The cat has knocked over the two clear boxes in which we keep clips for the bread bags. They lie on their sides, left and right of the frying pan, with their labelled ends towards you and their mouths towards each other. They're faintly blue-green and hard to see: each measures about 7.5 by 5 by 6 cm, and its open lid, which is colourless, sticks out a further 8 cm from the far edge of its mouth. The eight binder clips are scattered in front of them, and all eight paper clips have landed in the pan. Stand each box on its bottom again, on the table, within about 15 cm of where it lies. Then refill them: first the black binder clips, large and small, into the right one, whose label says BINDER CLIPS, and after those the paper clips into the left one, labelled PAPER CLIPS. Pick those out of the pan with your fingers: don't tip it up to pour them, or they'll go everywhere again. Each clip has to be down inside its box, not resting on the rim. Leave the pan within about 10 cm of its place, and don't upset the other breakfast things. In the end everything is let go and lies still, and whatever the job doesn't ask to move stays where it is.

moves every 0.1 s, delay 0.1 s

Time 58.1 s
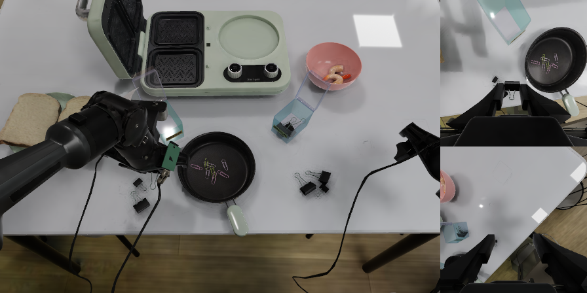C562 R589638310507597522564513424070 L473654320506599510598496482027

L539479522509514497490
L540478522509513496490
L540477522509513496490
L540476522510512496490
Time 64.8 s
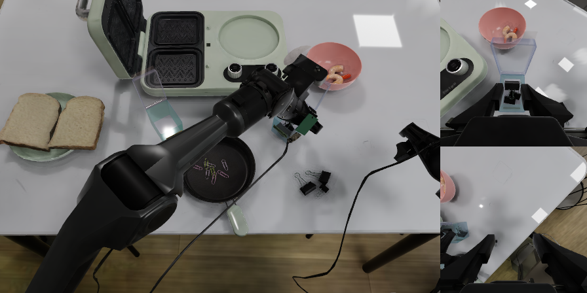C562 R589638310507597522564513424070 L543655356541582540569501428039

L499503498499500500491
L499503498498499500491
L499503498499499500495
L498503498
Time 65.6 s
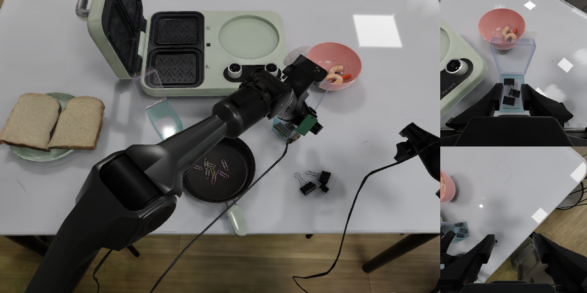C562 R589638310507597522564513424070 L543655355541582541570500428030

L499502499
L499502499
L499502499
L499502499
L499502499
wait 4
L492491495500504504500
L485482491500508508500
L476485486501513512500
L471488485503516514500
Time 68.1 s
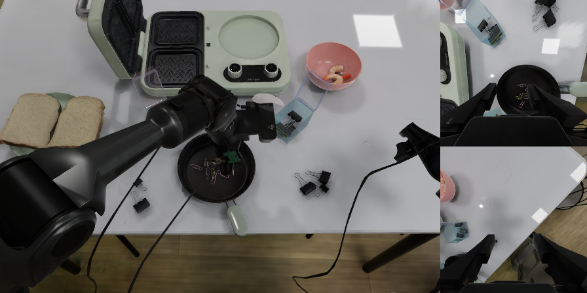C562 R589638310507597522564513424070 L505654332518596521496522402056

L467507481498521510500
L466508481498521510500
L465509479497521510500
L464510479496521510500
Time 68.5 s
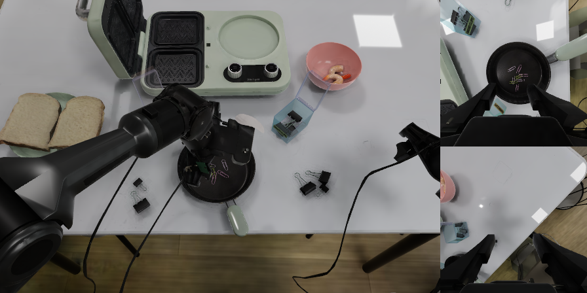C562 R589638310507597522564513424070 L494655326513598517471520406056

L463511478495521510500
L462512477495521510500
L461514476494522509500
L461514475493522509500
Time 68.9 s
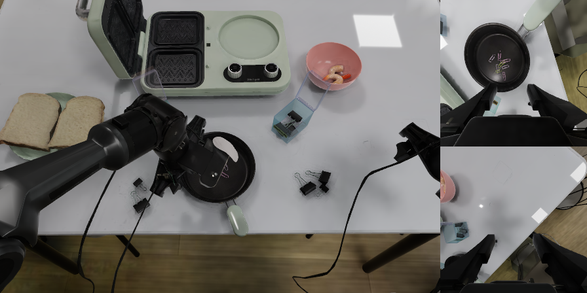C562 R589638310507597522564513424070 L482656319508599512448515416056

L473512482493515507500
L475512482493513506500
L474513481492512506500
L473514481492513506500
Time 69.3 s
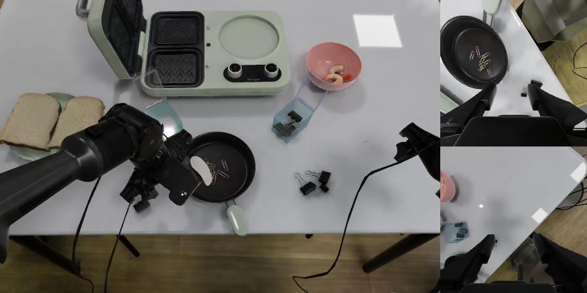C562 R589638310507597522564513424070 L473656314505599510433510426056

L476514482492511506500
L480513484492509505500
L483512485492507504500
L485512486492506504500
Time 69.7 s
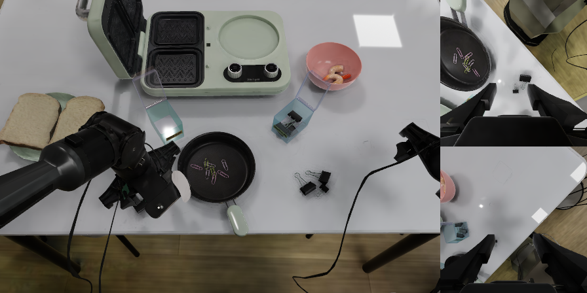C562 R589638310507597522564513424070 L467657311503600508425507434056

L488512487492505504500
L489512487492504504500
L489512487492503504500
L489512487491503504500
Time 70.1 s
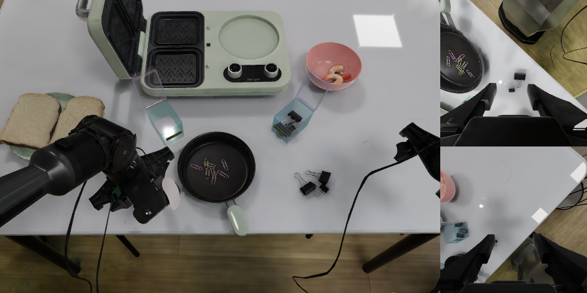C562 R589638310507597522564513424070 L464657309502600507421506438056

L489512488491503504500
L492512489492502504500
L494512490492501503500
L496511491492500503500
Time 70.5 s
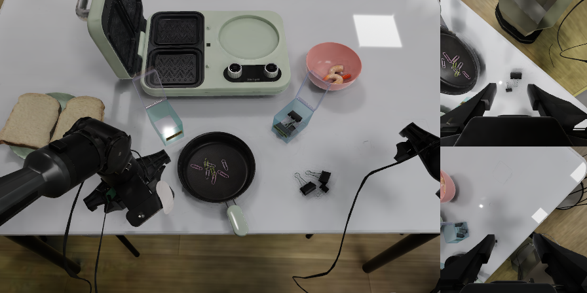C562 R589638310507597522564513424070 L463658308502600506420505441056

L496511491492500503500
L496511491493499503500
L497511491493499503500
L497510492493499503500
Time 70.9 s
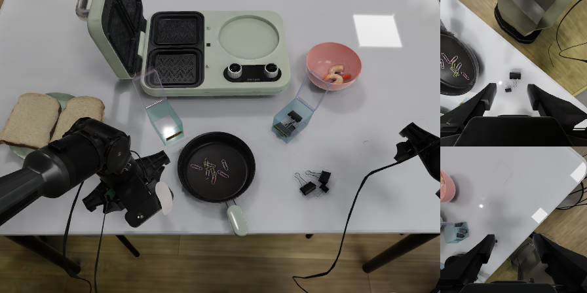C562 R589638310507597522564513424070 L462658308501600504419503441056

L498508494495499502500
L499504497497499501500
hold
hold
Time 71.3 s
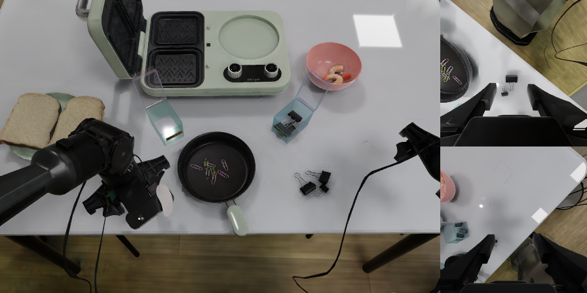C562 R589638310507597522564513424070 L461660306499600500419499441056

hold
hold
hold
L501509501500499499488
L501516502500499499488
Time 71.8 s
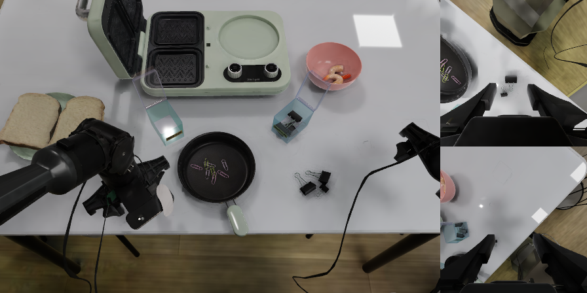C562 R589638310507597522564513424070 L461661306499600499420498440050

L501519503501498499495
L501515503
L501513503
L500512502
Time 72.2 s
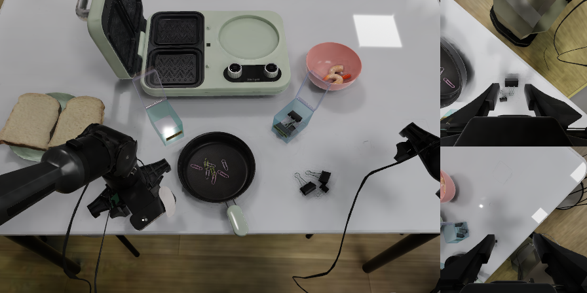C562 R589638310507597522564513424070 L462666306499600498421498439045

L500512501
L500511501
L501510501
L501508501
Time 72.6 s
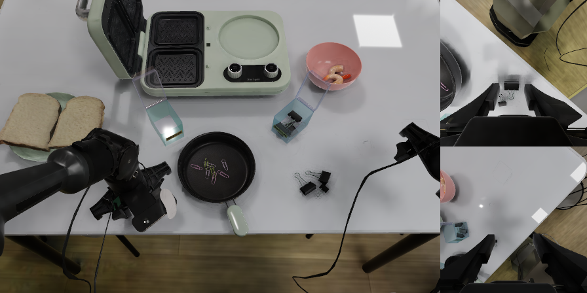C562 R589638310507597522564513424070 L461669306499600498421498438045

L501505501
L501503501
L501502501
hold
